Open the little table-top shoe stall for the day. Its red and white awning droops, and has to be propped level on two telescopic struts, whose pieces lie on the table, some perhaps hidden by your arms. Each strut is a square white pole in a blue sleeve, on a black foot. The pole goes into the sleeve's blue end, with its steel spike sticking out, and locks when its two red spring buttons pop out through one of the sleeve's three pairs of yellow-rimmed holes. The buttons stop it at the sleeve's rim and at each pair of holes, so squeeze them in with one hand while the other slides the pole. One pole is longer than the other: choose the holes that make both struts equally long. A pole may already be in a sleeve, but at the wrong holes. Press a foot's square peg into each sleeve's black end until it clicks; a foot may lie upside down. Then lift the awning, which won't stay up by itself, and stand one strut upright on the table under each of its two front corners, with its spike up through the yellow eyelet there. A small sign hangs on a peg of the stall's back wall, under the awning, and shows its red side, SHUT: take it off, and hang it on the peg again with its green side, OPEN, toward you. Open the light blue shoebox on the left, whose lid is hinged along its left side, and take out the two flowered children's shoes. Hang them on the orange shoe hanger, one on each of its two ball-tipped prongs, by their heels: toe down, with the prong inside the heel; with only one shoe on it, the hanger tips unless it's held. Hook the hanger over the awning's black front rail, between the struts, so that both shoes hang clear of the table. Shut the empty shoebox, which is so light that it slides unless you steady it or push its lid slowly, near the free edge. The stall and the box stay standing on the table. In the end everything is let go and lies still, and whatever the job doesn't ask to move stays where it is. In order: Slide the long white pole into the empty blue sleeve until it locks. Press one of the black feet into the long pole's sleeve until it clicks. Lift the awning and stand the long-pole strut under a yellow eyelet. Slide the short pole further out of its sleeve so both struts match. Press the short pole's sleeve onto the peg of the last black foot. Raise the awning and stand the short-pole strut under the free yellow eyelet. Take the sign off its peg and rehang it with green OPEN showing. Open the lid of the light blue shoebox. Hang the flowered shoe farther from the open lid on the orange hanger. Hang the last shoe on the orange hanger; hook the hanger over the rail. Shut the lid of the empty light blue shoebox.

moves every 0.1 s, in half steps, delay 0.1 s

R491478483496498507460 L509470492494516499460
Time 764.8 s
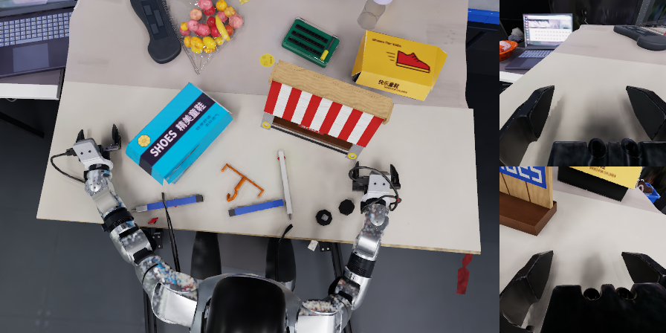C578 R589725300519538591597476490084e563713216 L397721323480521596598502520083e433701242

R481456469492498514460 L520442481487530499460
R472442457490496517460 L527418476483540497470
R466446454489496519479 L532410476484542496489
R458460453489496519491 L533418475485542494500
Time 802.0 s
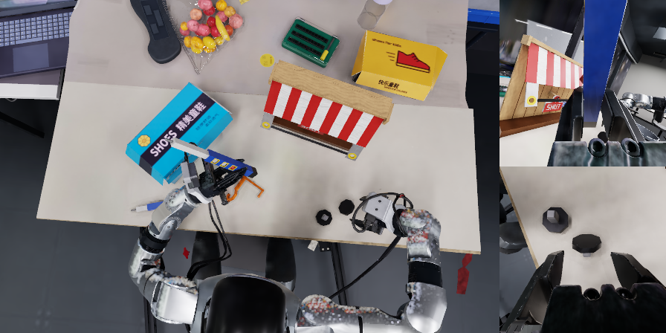C578 R571719268447582524543501590057e582668213 L498676288581461544529462412017e438711231

L496486495496496482490
L493484496494494478490
L496486495494494478490
L499490493496498486490
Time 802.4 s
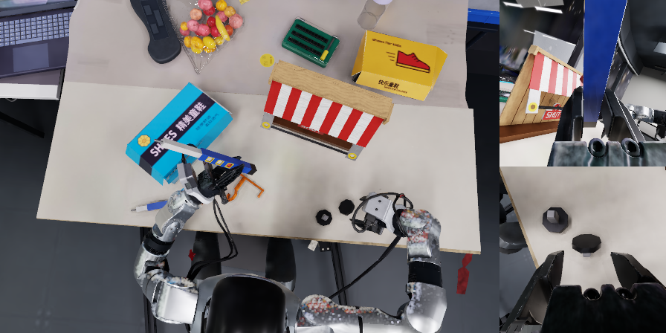C578 R571719268447582524543501590057e582668213 L496673289574453549530457415017e440713230

L502496492498502492490
L506502490
L506502490
L506502490
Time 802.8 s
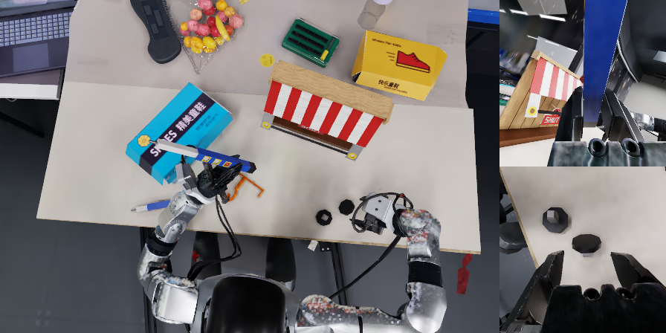C578 R571719268447582524543501590057e582668213 L496672289572451550529456415017e441714230

L506502490
L505502491
L504500493
L502500497
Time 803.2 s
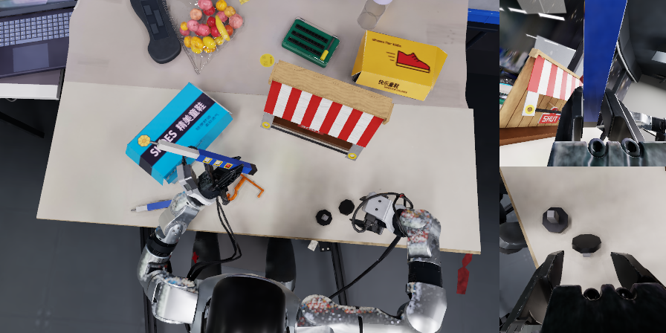C578 R571719268447582524543501590057e582668213 L497672288572451549528455415017e441714229

hold
hold
hold
R492516502
R485530506
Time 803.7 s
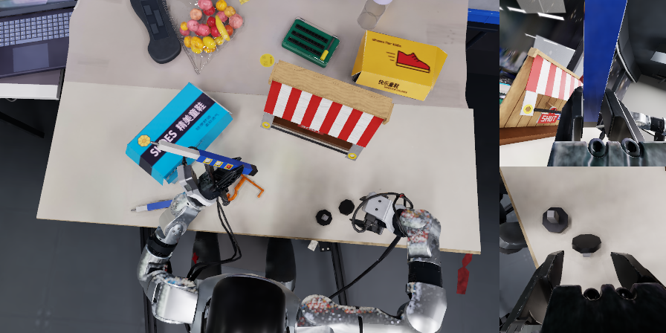C578 R570720268447582524543501590057e582668214 L497672288572451549527455415017e441714229

R485532506
R487532502
R490528501
R489528503
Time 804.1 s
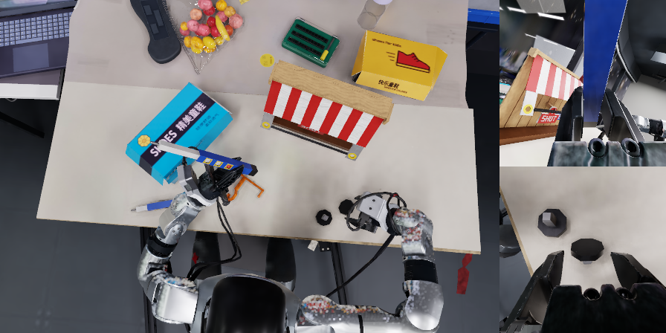C578 R568724269447581525544501590057e582670214 L497672288572451549527455415017e441714229

R492522502
R492518502
R492518502
R492520502
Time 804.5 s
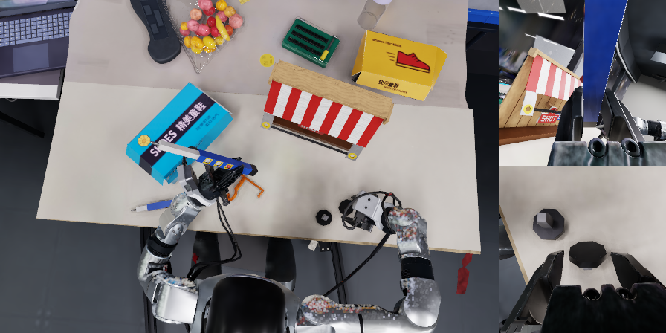C578 R567727270447581525544501590057e582671215 L497672288572451549527455415017e441714229

R490520501
R496516500
R497510498
R498508499
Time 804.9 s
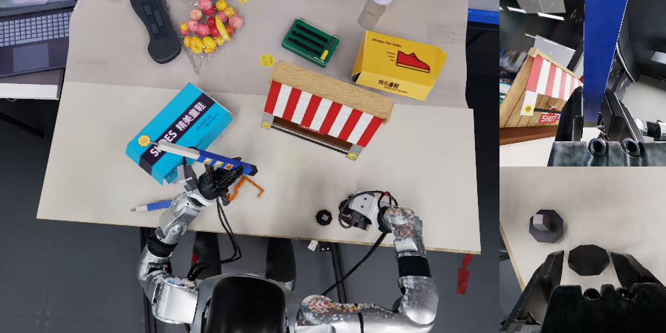C578 R565728271447581525544501590057e582672216 L497672288572451549527455415017e441714229

R498506499
R501506498
R499506497
R498504499
hold
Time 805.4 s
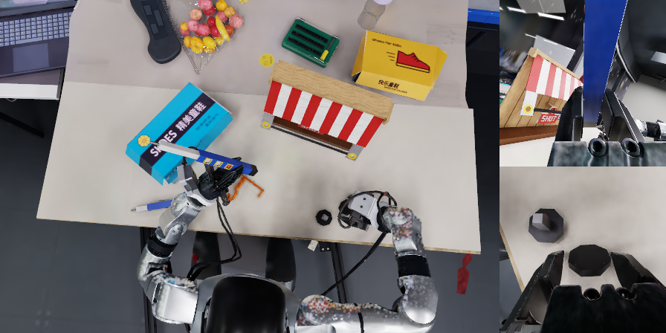C578 R565729270447581524544501590057e582673216 L497672288572451549527455415017e441714229

hold
hold
hold
R500500500502498501472
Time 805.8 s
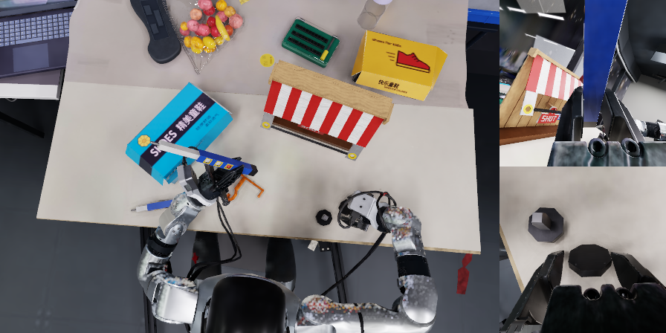C578 R565729270448582524544501590057e582673216 L497672288572451549527455415017e441714229

R500500500502498501472
R500500500502498501483
R502500501500500500489
R502500501500500500489
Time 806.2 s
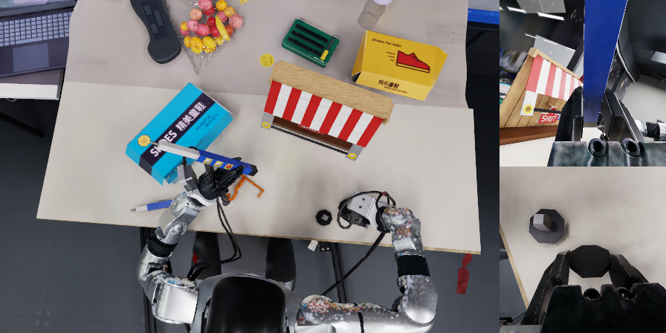C578 R565729270447581524542501591042e582673216 L497672288572451549527455415017e441714229

R500500500500500500489
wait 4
R505478498
R509456496
R494436503504502500490
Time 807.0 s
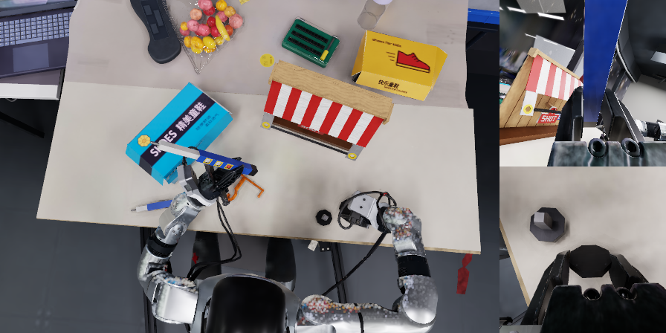C578 R567727270448582523543501590042e582671215 L497672288572451549527455415017e441714229

R470428513511506504490
R446438522517508507490
R432446526521510507490
R425450531521510507490
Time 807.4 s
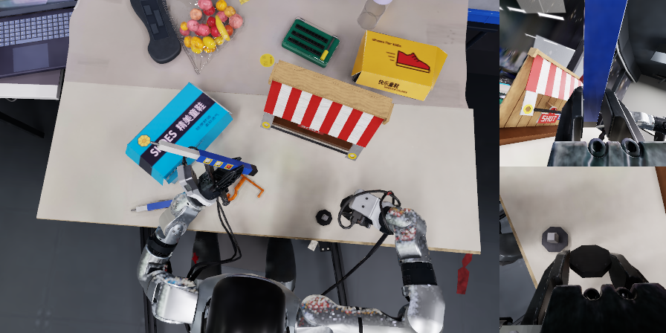C578 R560717273448579532547495588042e582666213 L497672288572451549527455415017e441714229

R450464520515506506490
R449466522515506506490
R445462524518510505490
R430454527520510505490
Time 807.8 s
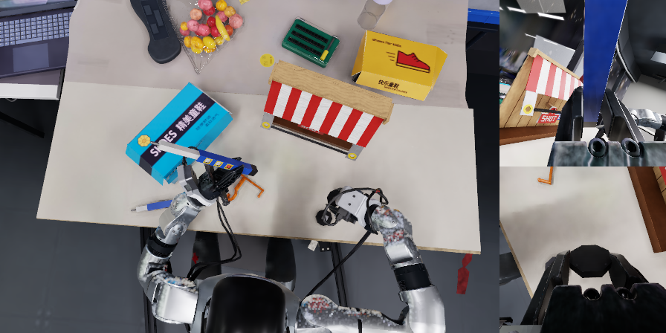C578 R551711277448574542551487585042e581664212 L497672288572451549527455415017e441714229

R451468518513506505490
R451468518513506505490
R446464522516508504490
R430454527520510505490
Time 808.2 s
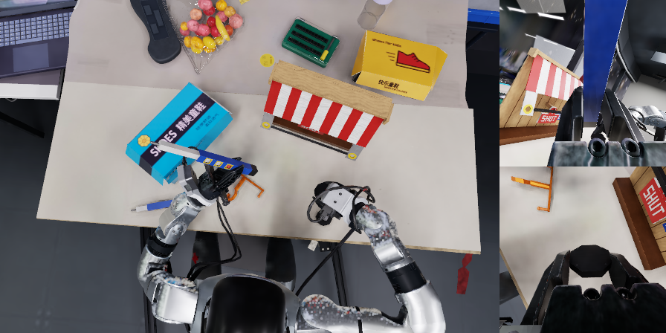C578 R543706280449570550554481582042e581664214 L497672288572451549527455415017e441714229

R452470516513508505490
R456472517513508505490
R449464522516510504490
R431454528520510505490
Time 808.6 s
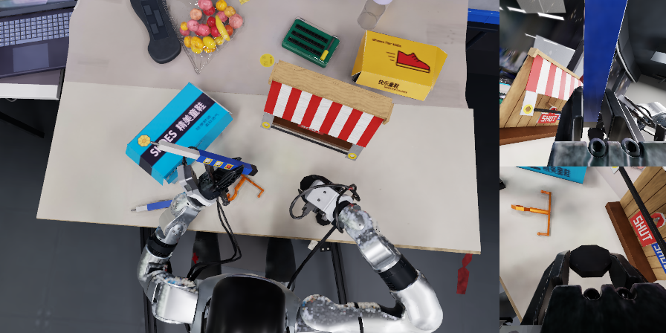C578 R532699285450562560559474576042e581666219 L497672288572451549527455415017e441714229

R454470516512506502490
R484490507526482474490
R501496503543456444490
R502494505561438424490
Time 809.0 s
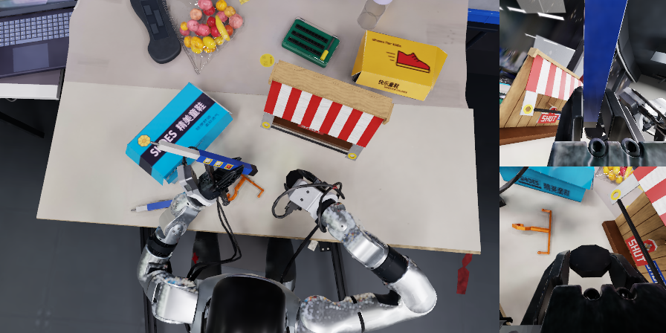C578 R526696286450559564553463576042e580667224 L497672288572451549527455415018e441714229

R502496505563432421490
R498494503564430419490
R497498501562430418490
R499500502563430416490
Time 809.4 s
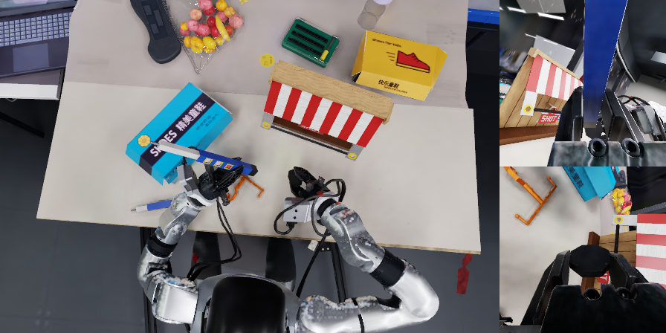C578 R526695286451558565490422562042e580666222 L497672288572451549527455415018e441714229

R499500502563430416490
R500502500562430418490
R500502500560432417490
R503504499560432417490
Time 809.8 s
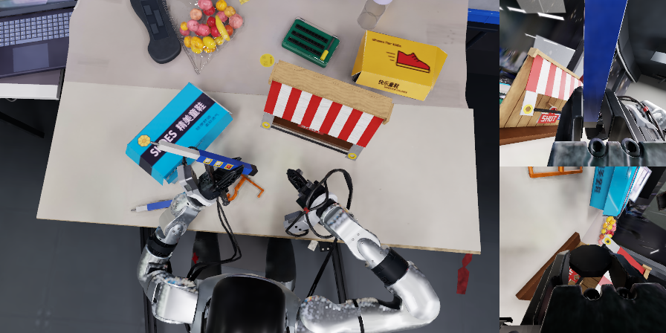C578 R525694286451557566435426516042e580666222 L497672288572451549527455415018e441714229

R500504500560432417490
R501506498560432417490
R502504501560432417490
R503500502560432417490
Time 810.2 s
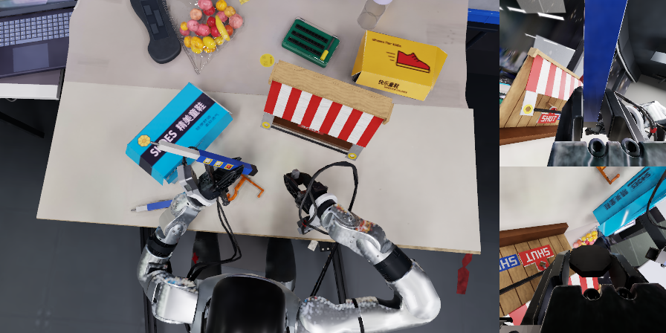C578 R525695286451557566413461469042e580665223 L497672288572451549527455415018e441714229

R503498504562432418490
R488494505552456433490
R471488507545480449490
R455482507538496464490e483514555
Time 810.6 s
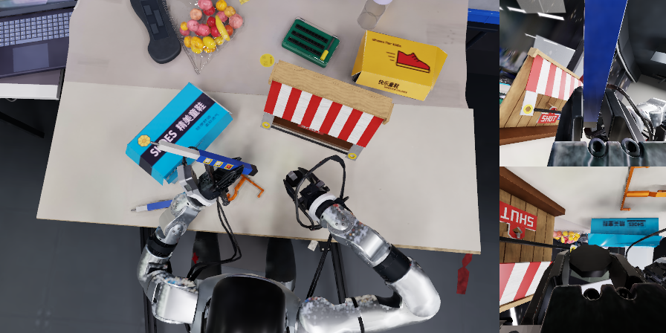C578 R522695286453556569426517435042e579664226 L497672288572451549527455415018e441714229

R456482505537500468490e476514562
R460482505533500470490
R470484504529502473490
R477490503523502479490
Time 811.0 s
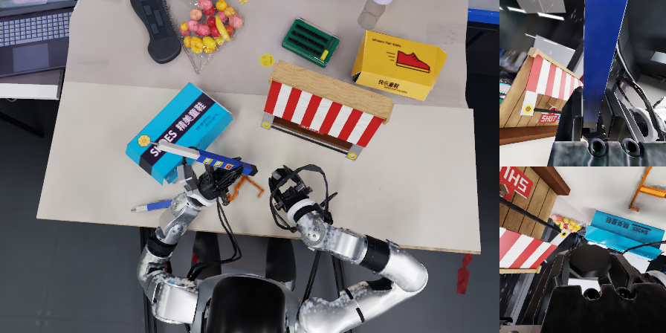C578 R515692287461549578431540440042e575666235 L497672288572451549527455415018e441714229

R487498502512502486490
R489496503511502488490
R487494502511502488490
R483494502513500489490
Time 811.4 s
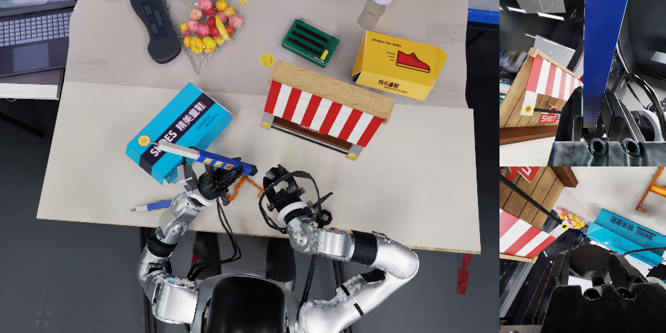C578 R512691287466545583435552445042e572666240 L497672288572451549527455415018e441714229

R486496501511500488490
R486496501511500488490
R486494501511500488490
R492498502508500493490
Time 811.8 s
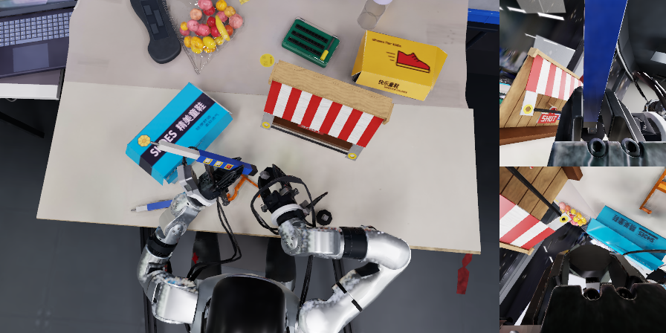C578 R509691287468541586439560449042e568665244 L497672288572451549527455415018e441714229

R498498503
R501496503
R501496503
hold
R501496503
hold
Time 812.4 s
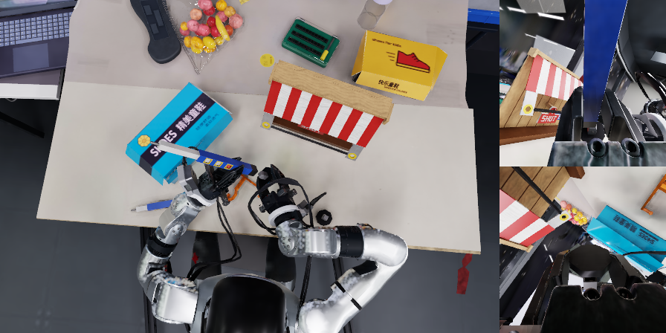C578 R509691287469540586439561450042e567665245 L497672288572451549527455415018e441714229

hold
hold
R494498503
R490496506
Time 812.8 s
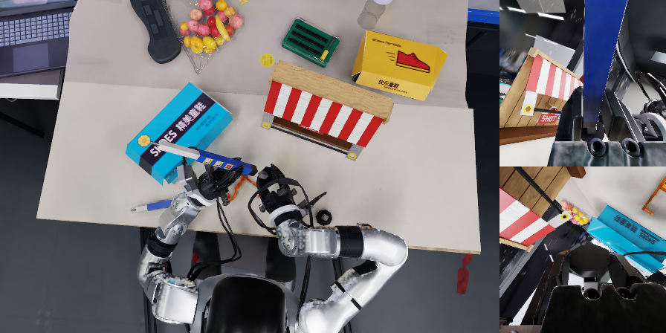C578 R509690287469539586440562450042e566665246 L497672288572451549527455415018e441714229

R486496508
R488498509
R493500505
hold
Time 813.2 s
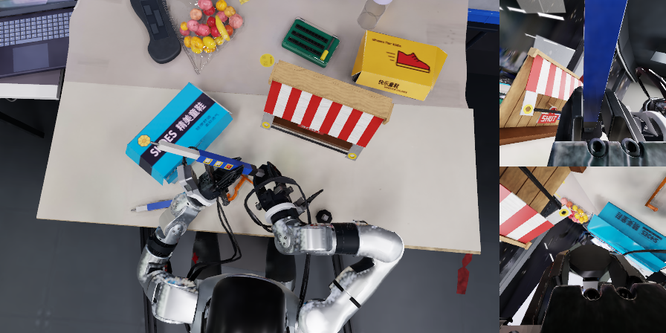C578 R507690288469539587440562450042e565665247 L497672288572451549527455415018e441714229

hold
hold
R496496500
R491494500
R491494500
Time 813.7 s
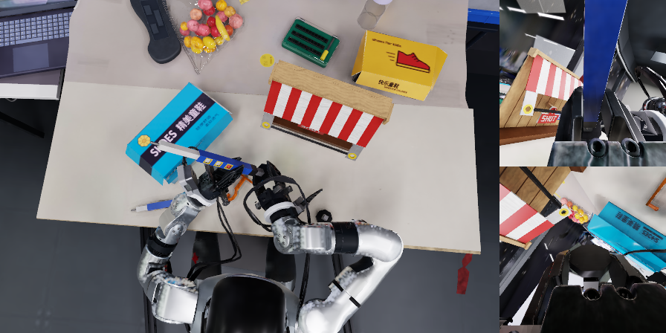C578 R506689289469539587440562450042e564664248 L497672288572451549527455415018e441714229

R488494500
R488492500
R490492501
R491494500
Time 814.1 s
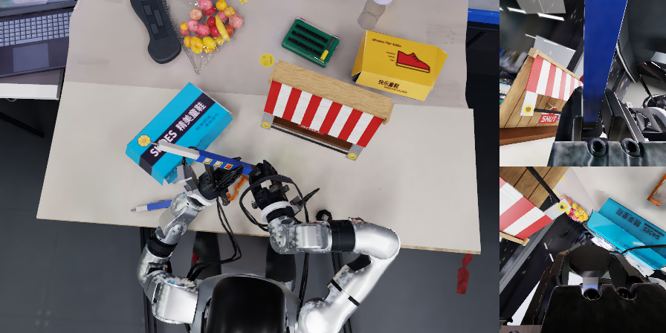C578 R505688289469539587440563450042e562663249 L497672288572451549528455415018e441714229

R488490500
R488490500
R490492501
R487492502
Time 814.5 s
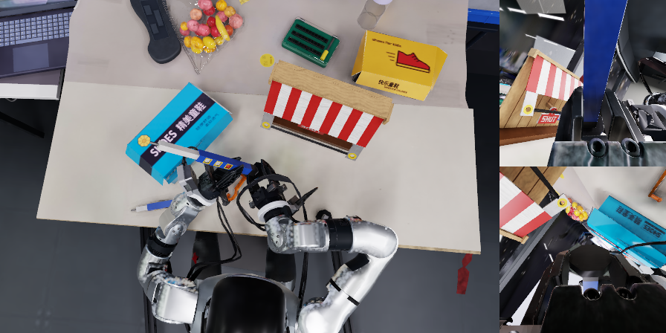C578 R503687289469539587440562450042e561662250 L497672288572451549528455415018e441714229

R486490501
R487490502
R486488501
R484486500 L504502497
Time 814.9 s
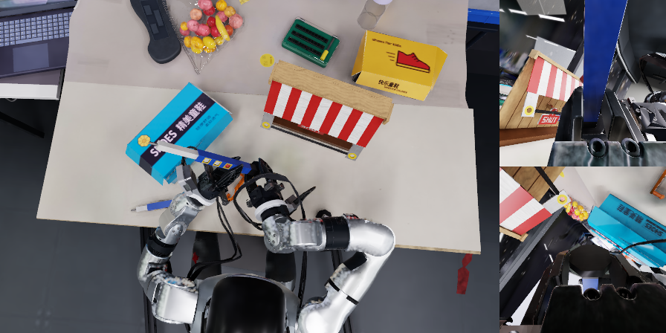C578 R502686289470540587440563450042e559661250 L496672288571451550528455415018e441714229

R487488499 L504504497
R489490499 L505504496
R489492499 L506506497
R488492498 L506504497
